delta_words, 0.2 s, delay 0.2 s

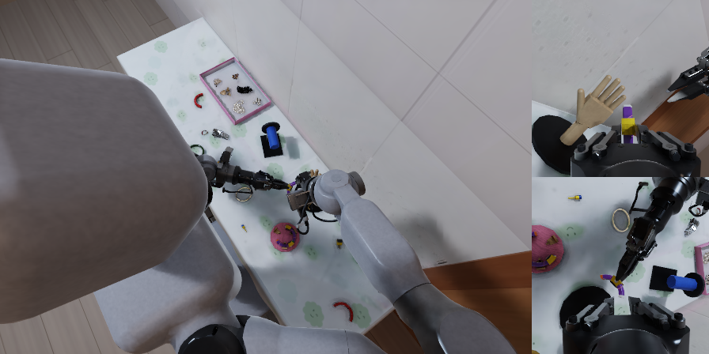R 103 873 325, -17 91 39, -34 -42 84, 19. L 74 951 352, 98 7 -20, -10 -70 -71, 18. Camera 1105, 0 93 38, 100 0 0

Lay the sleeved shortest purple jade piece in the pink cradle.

R left 4 down 16 near 1 tipaway 11 ccw 7 tipright 5 open 1 L right 1 up 5 near 4 tipaway 0 close 18
